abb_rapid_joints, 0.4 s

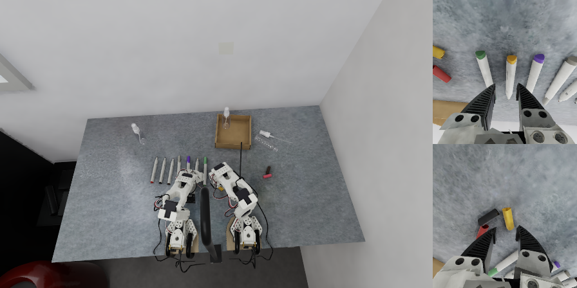R joints -32 1 31 60 99, 148 -24 35, 1 -1 -100, -59 81 -2, 24. L joints 10 -14 54 29 104, 187 66 37, 38 -11 -92, 9 99 -8, 24. Camera -135 -18 891, 48 0 -88, -4 -100 -2
T_ROB_R: MoveAbsJ [-32.4,0.9,30.7,60.1,99.3], vmax, fine, tool0;
T_ROB_R: g_MoveTo 23.6;
T_ROB_L: MoveAbsJ [10.0,-13.7,53.9,28.6,104.2], vmax, fine, tool0;
T_ROB_L: g_MoveTo 24.2;

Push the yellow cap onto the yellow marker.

T_ROB_R: MoveAbsJ [-34.6,1.7,31.4,58.4,110.4], vmax, fine, tool0;
T_ROB_R: g_MoveTo 23.7;
T_ROB_L: MoveAbsJ [8.1,-13.6,55.4,26.7,101.7], vmax, fine, tool0;
T_ROB_L: g_MoveTo 24.5;
